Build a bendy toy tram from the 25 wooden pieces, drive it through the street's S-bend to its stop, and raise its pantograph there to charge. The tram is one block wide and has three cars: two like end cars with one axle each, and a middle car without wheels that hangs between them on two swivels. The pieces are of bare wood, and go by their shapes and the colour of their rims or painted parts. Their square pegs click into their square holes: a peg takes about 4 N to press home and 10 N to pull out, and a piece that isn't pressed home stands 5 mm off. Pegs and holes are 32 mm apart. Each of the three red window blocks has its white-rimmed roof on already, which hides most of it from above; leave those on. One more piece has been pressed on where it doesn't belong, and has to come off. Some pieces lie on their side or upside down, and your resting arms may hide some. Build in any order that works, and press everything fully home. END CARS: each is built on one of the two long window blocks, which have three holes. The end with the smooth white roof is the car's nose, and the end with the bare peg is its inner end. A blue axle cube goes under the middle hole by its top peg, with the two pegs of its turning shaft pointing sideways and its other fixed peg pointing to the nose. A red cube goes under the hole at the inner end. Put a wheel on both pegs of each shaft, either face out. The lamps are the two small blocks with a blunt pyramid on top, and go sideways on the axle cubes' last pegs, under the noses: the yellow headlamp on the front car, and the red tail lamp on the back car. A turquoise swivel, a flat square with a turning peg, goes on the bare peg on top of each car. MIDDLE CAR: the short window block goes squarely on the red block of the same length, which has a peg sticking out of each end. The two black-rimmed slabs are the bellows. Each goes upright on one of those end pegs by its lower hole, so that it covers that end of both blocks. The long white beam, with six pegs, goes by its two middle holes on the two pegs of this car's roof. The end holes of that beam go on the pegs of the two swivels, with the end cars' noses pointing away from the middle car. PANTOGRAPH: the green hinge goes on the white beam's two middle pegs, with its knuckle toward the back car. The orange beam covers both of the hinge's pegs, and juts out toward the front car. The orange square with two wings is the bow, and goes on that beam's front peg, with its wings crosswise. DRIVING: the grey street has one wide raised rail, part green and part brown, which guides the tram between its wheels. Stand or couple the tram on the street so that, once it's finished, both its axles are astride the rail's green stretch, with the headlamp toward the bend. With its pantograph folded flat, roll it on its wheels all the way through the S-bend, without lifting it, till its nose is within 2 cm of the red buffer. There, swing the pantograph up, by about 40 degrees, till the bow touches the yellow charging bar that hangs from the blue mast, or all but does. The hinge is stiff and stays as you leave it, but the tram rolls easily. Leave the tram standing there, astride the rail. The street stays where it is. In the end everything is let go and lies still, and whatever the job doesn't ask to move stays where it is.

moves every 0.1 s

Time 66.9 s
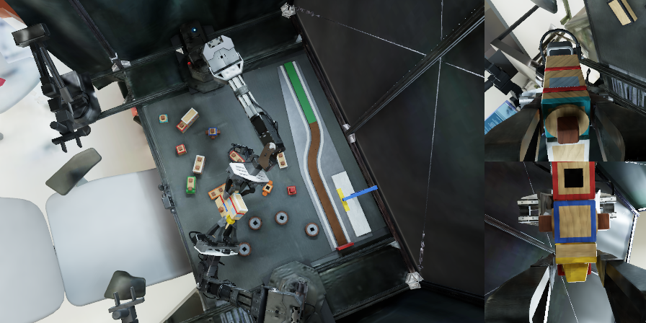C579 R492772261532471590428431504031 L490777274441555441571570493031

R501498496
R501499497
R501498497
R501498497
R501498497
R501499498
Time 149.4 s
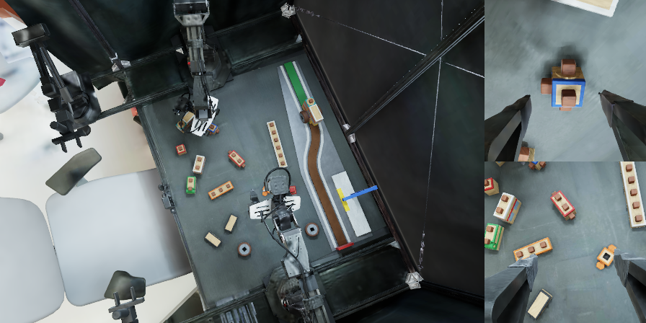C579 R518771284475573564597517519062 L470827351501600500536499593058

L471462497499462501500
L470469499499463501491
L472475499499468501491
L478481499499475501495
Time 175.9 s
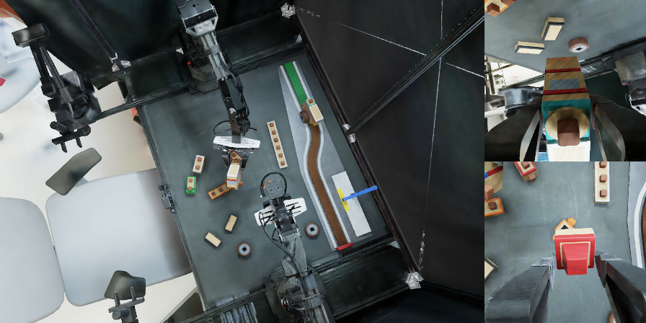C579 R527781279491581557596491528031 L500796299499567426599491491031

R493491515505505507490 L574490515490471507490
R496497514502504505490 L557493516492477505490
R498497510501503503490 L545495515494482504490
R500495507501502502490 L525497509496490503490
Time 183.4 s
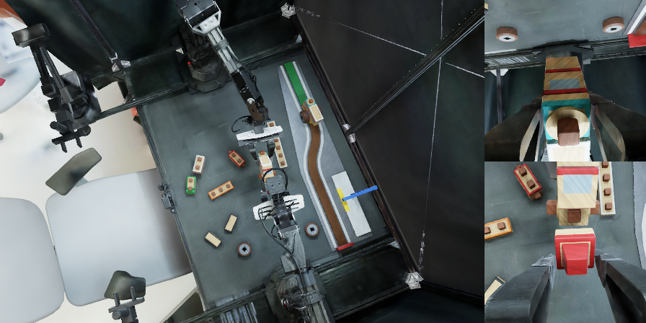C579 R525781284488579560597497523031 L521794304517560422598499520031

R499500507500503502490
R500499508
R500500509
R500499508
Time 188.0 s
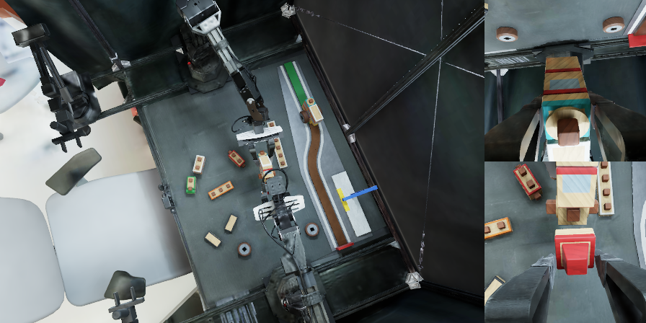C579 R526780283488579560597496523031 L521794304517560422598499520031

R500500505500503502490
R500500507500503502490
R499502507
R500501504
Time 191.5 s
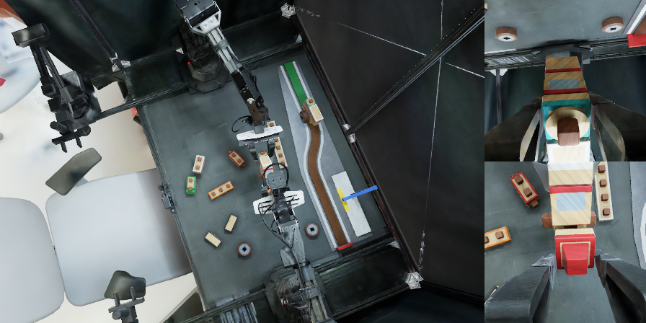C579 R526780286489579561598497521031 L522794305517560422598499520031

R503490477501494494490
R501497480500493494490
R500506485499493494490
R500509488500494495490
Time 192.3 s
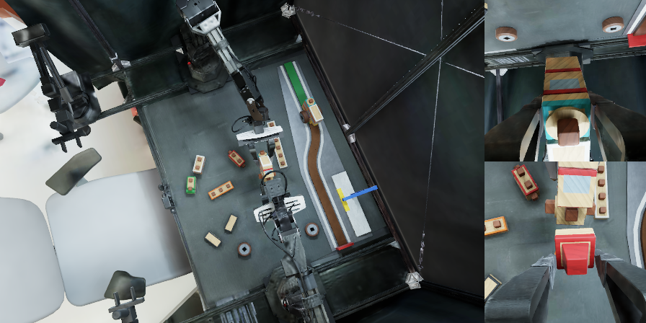C579 R526779283489578562596492527031 L522794304517560422598499520031

hold
hold
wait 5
R499503502499502502490
R499504504498504504490
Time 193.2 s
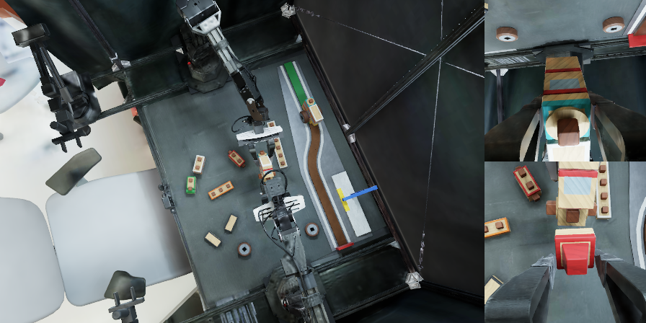C579 R526780283489578562597494525031 L521794304517560422598499520031

R499503504498503503490
R499503505499503503490
R498503506499503503490
R499503505499502502490
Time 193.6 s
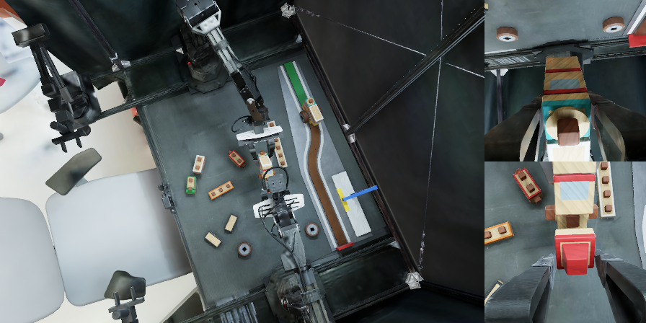C579 R526781285488579560598498521031 L521794304517560422598499520031

R499503506
R499504506
R499502505
R499502505
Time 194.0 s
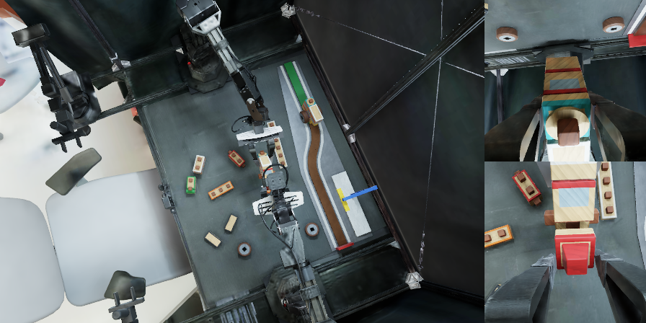C579 R525782287488579560598499521031 L521794304517560422598499520031

R499503507
R499503505
R498502505
R498502505
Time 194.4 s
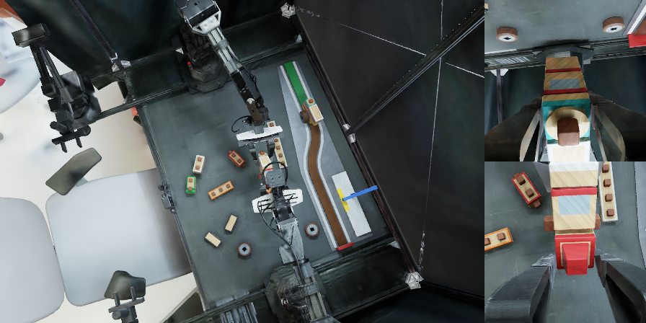C579 R525783289488579560598499520031 L521794304517560422598499520031

R499503505
R499502505
R499502504
R499502503
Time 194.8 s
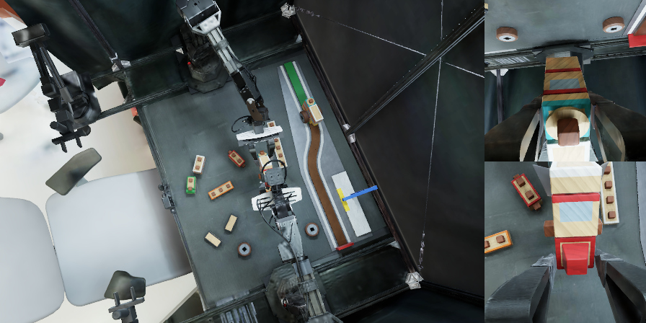C579 R524785290488579560598499521031 L521794304517560422598499520031

R500501502
hold
R500500501
hold
R499501501
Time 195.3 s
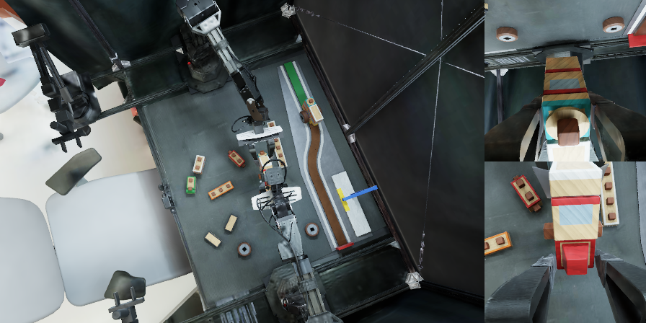C579 R524785291488579560598499520031 L521794304517560422598499520031

R500502500
R500502501
hold
R500503501
R499503501
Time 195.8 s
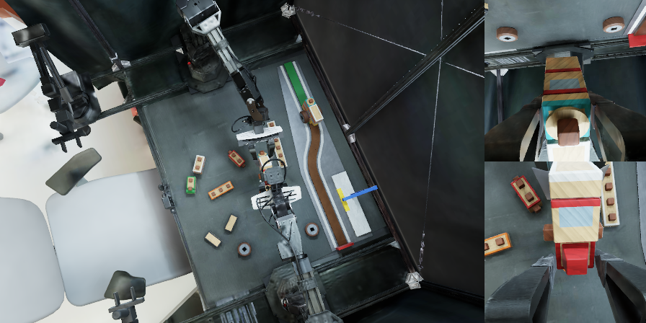C579 R524785291488579560598499521031 L521794304517560422598499520031

R500503501
R500502501
hold
hold
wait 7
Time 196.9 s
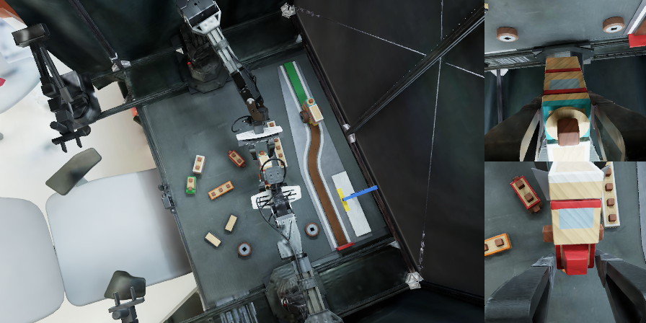C579 R524786291488579560598499521031 L521794304517560422598499520031

R500502500 L500498499
R500505501 L500494497498499500490
R500506501499500499490 L500492496497498501490
R500507501 L500489495496498501490
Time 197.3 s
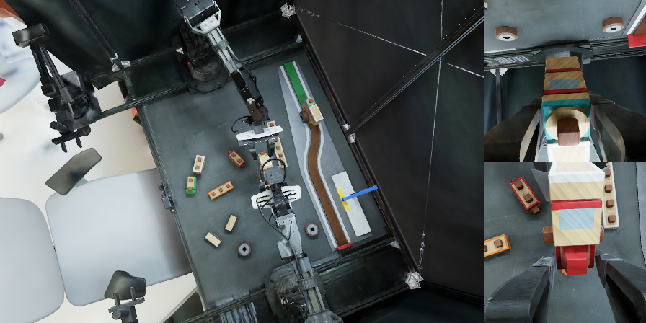C579 R524786292488578561598499521031 L522793304517560422598499521031

R500507500 L500487494496498501490
R499507500 L499486493495498501490
R499507499 L499486494495498500490
R499506499 L499487494496499500490
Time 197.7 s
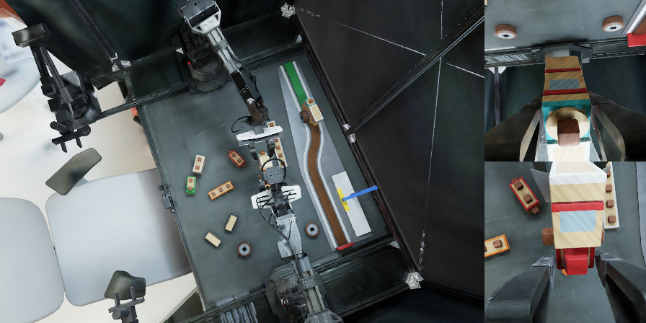C579 R524786292488578561598499521031 L522793304517560422598500521031

R499506500 L499489495497499500490
R499505500 L499492496498500500490
R499504500 L499495498499500500490
R499503500 L499497499500500499490
R498502500 L499500500501501499490
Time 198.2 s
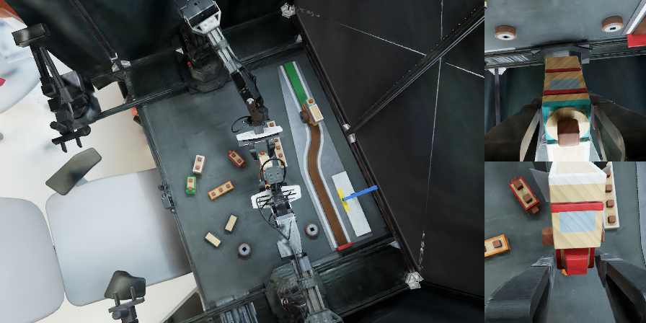C579 R524787292488578561598499521031 L522793304518560422598499521031

R498500500 L499501501
R499498498
R499495496
R499497496
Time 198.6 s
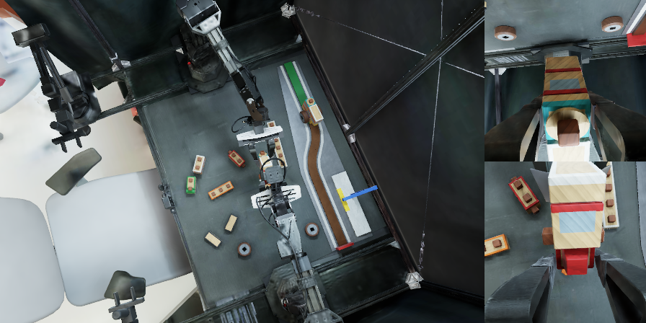C579 R524787292488579561598498521031 L522793304518560422598499521031

R499497497
R499498497
R499497497
R499497497
R499498497
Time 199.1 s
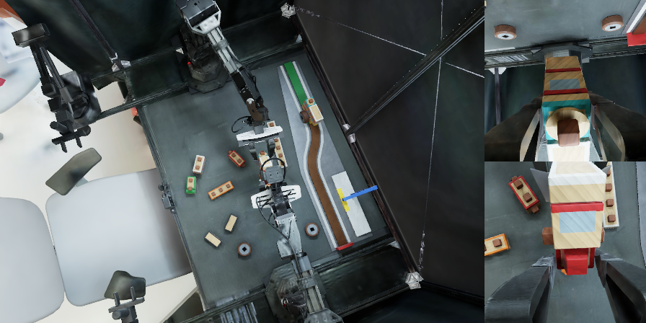C579 R524786292488579560598498521031 L522793304518560422598499521031

R499498497
R499498498
R499498498
R500498498
R499498498
R499498498500500500517
R499498498500500500517
R499498498500500500514
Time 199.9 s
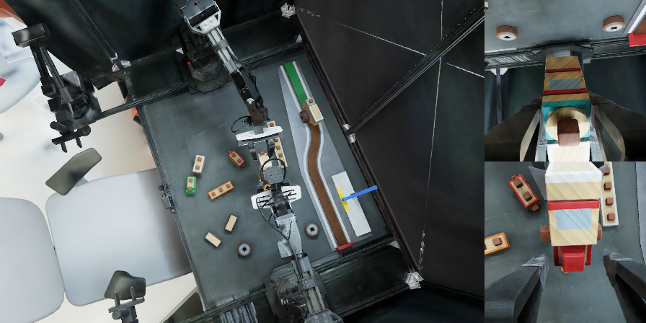C579 R525786291489579560598498520045 L521793304517560422598499520031

hold
hold
hold
hold
R501490493
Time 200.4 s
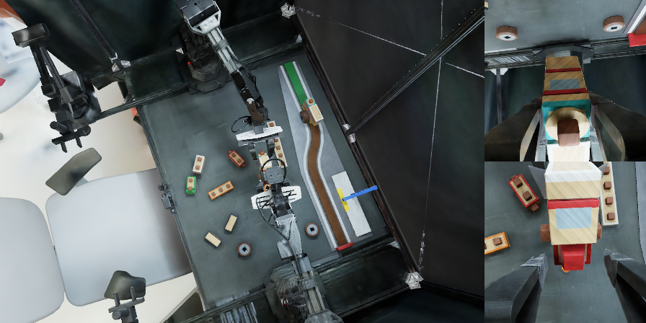C579 R525786291489579560598498520046 L521793304517560422598499520031

R503481486
R502478482499499500500 L508495515502500498490
R500481481 L517487529503499496490
R488501476494495499500 L520486536504498495490
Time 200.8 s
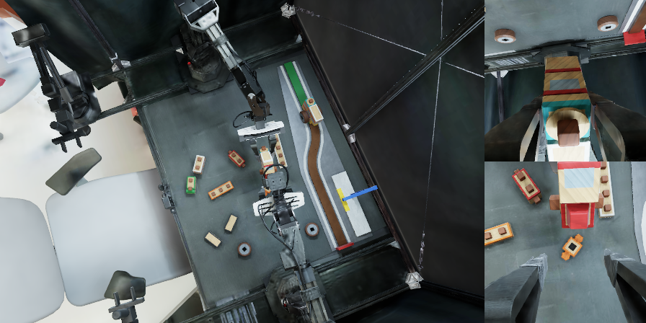C579 R525780285489580559598498521046 L524791310519561423598495519031

R478516472490491498500 L519489536504498496490
R468535461484487496517 L510495522502499498490
R464549452479484495517 L505500511
R465557442477482493510 L502502503
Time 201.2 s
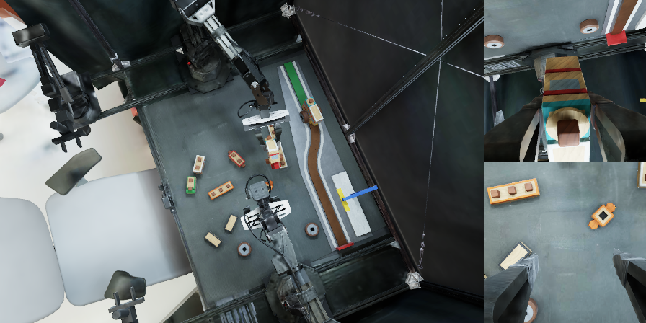C579 R514789272484589542593500536061 L528788317522562425597491520031

R469557437476481491500
R477554432477481489500
R483551428477480487500
R492545433479482487500
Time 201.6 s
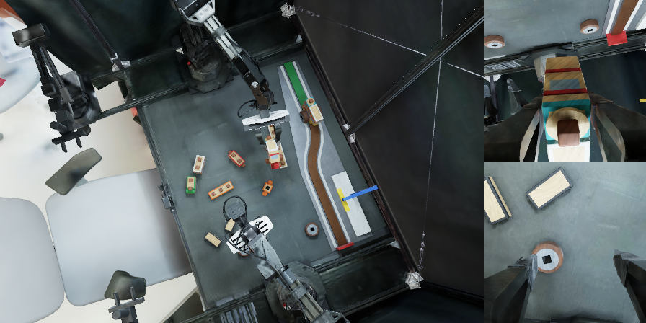C579 R505806249488598514583502556062 L528788317521562425597491521031

R498539439482485487500
R503531456487489490500
R504526470491493492500
R504528485495497494500
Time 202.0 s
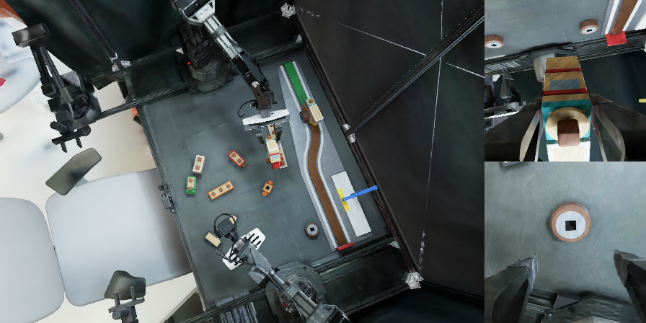C579 R504815236497600501575502566062 L528788317522562425597491521031

R503532494499500495500
R503524497499500496500
R503514497
R505507496
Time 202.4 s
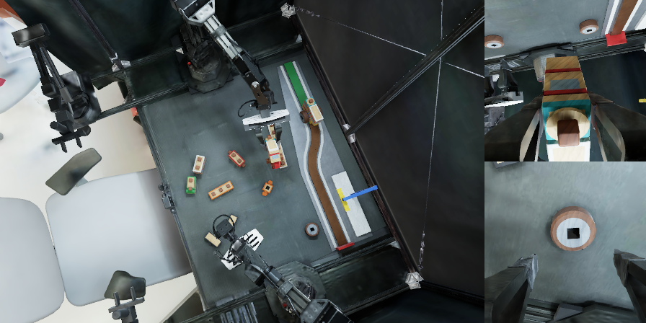C579 R503820236500600501575500566062 L528788317522562425597491521031

R505506496
R505505496
R505505496
R504504497
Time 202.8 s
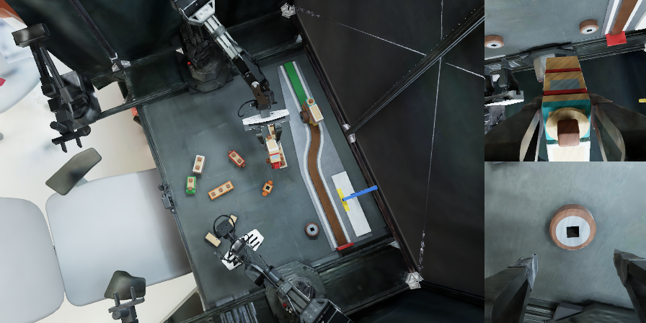C579 R504821236501600500575500566062 L528788317522562425597491521031

R502503498
R501501499
hold
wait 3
R500511501
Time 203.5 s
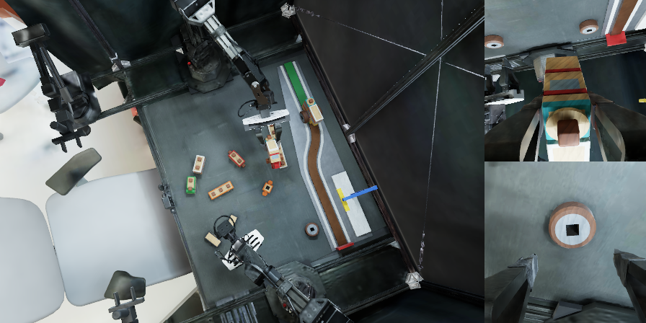C579 R505822235501600499575499566062 L528788317522562425597491521031

R500522501501500501500
R499530501
R499533501
R500529501
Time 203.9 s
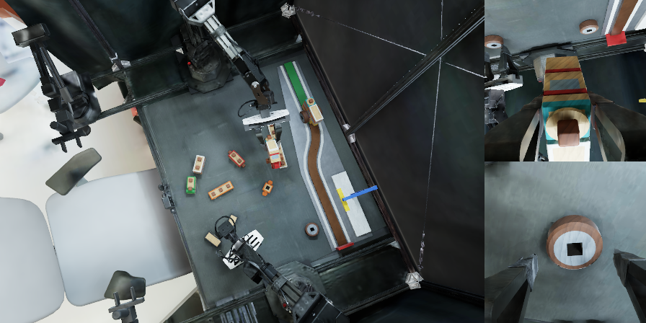C579 R505832235501600500575500566062 L528789317522562425597491521031

R500525501
R500515501
R500507501
hold
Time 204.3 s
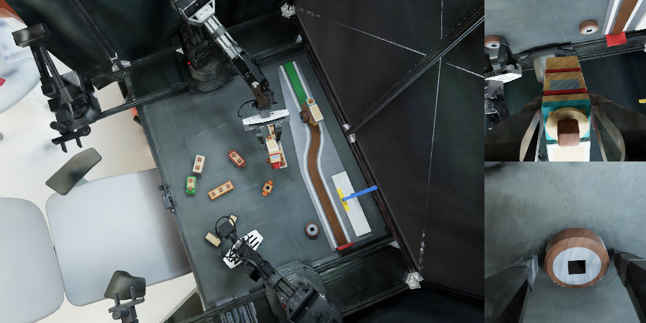C579 R504837235501600500575500566062 L528789317521562425597491521031

hold
R501500500500500500460
R500500500500500500460
R500500501500500500460
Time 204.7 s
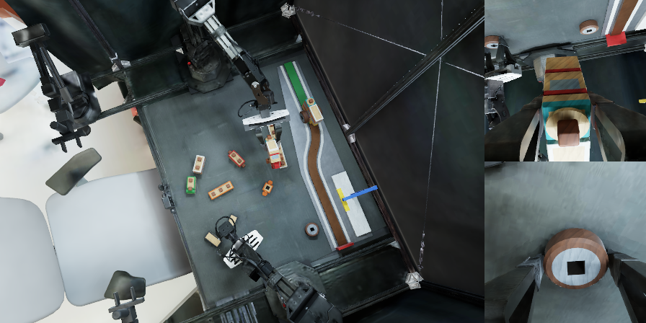C579 R504837235501600500575500566051 L528789317521562425597491521031

R501500500500500500460
R500500500500500500460
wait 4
R500488500 L483504498506510495490
R500477501 L466508496512520491490
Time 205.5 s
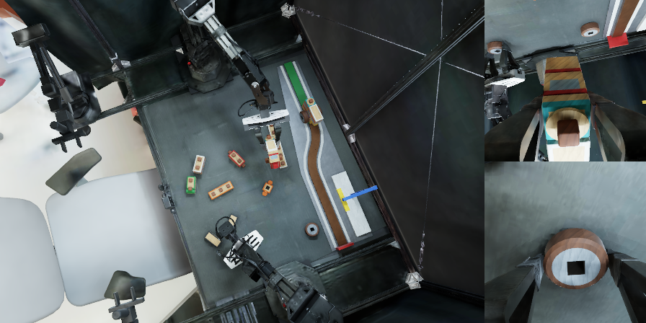C579 R505835235502600499575499566051 L526790317519565426598488515031

R494467510503502503490 L446513497519533485490
R489463520505504507490 L434512499522542480490
R486456537509509511490 L442504503522544474490
R485450550512513514490 L453499505521543470490
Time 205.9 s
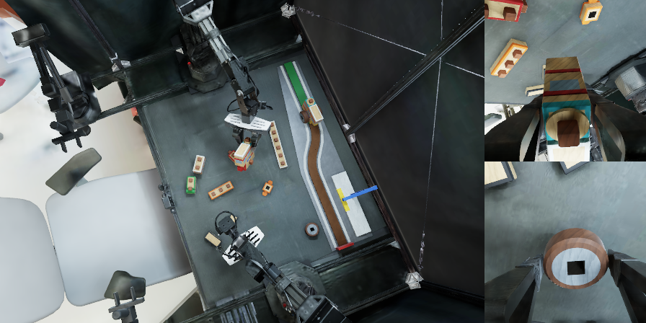C579 R503823242495600506579501562051 L505797319504581442587469463031

R488444558515515516490 L477485495513536467490
R491441561517516517490 L494473484506531465490
R496438562518516516490 L509459472497523465490
R501437561518516516490 L514452464492519467490
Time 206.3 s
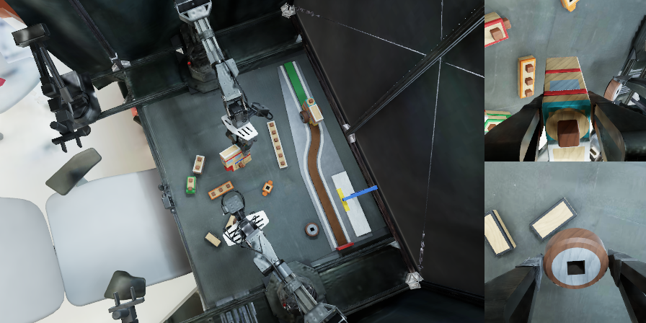C579 R501806261481595526588505548051 L503790314517582445552445435031

R507434558519515515490 L512455466491515473490
R512433556519515514490 L508462471492512478490
R514434549519513513490 L504475482495507486490
R515437544518512511490 L500484489497504493490
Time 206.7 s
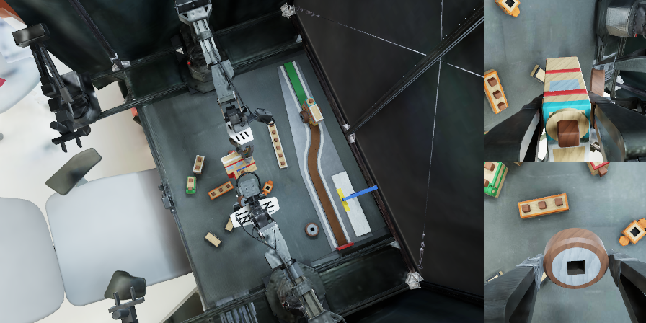C579 R505787278474584548593509535051 L506780306526573437531432434031

R512447536516508508490 L500490494498502496490
R508455529514505506490 L500491495498502497490
R500467525512501502490 L499492495498502498490
R494476523511497499490 L499493496
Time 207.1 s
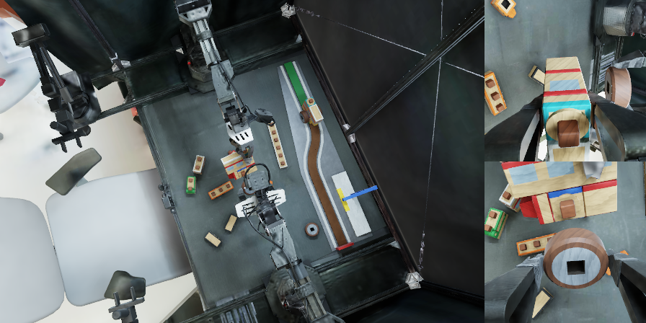C579 R508776287473576560594509532051 L506779305527572436529431434031

R493484516508497499490 L499494496
R495488510505499500490 L499496497
R496489505503499501490 L499498499
R496489504
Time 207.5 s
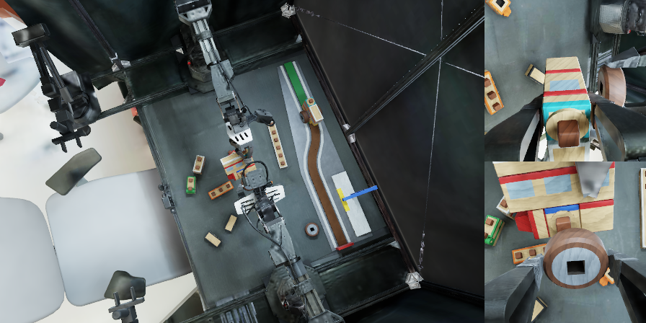C579 R507775289473574562594506534051 L506778304527571435528430435031

R496490504
R497490504502500502490
R498493503
R499496502
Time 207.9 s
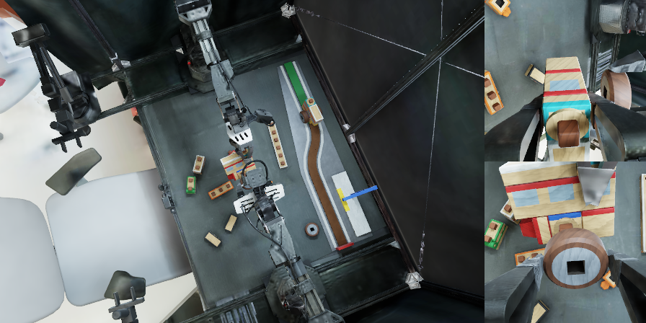C579 R507773290472573563594506534051 L506778304527571435528430435031

R499497501
hold
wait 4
R498500501501499499490
R495501503502498498490
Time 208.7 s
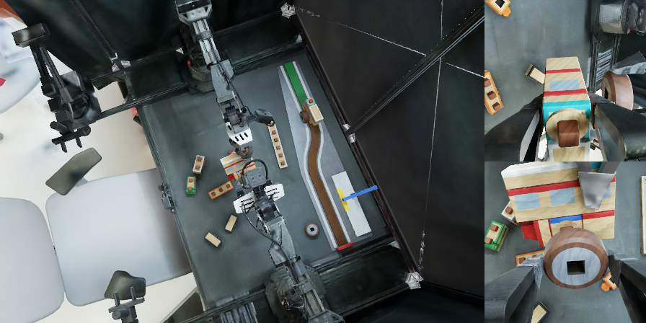C579 R506773291472572563594506534051 L505778304527571435528430435031

R494503504503498498490
R494503505503498498490
R496503503
R499504501
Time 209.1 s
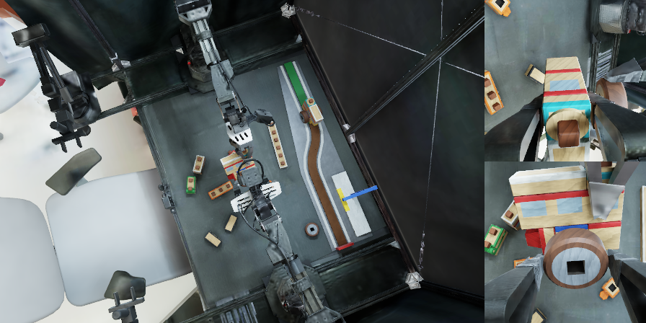C579 R504773292472571565593503537051 L505778304527571435528430435031

R499504501
R499506502
R499505502
R499505501
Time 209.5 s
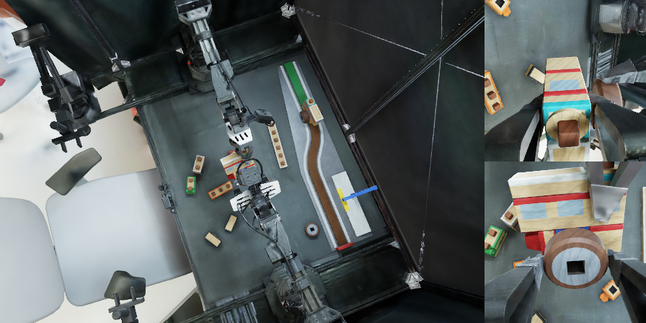C579 R504774293472570565593503537051 L505778304527571435528430435031

R500504500
R500504501
R500504500
R500503500
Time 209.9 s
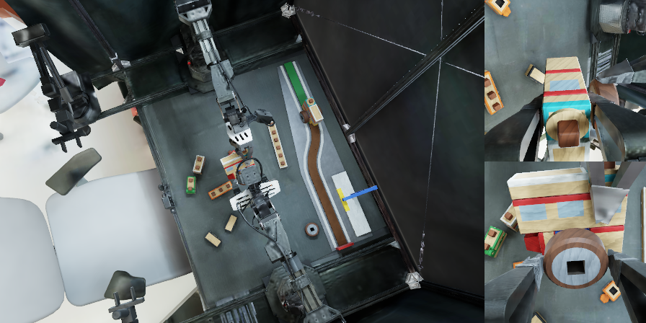C579 R504774294472570565593503537051 L505778304527571435528430435031

R500503500
R500504500
R500504500
R500504500
R500504501
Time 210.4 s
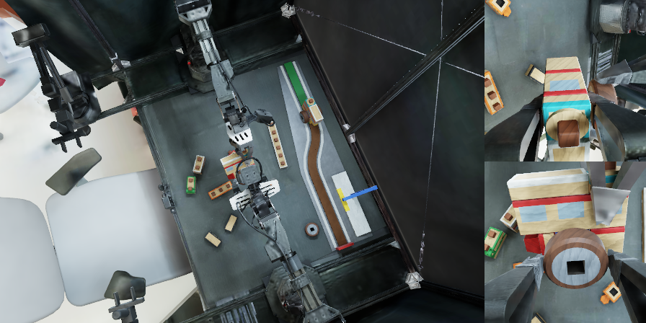C579 R504775294472570565593503537051 L505778305527571435528430434031

R499505501
R500504501
R500504501
R500503500
R501503500
R500503500
R500503500
R500503500
R500503500
R500503500
R501503500
R501504500
R505495493
R508488485
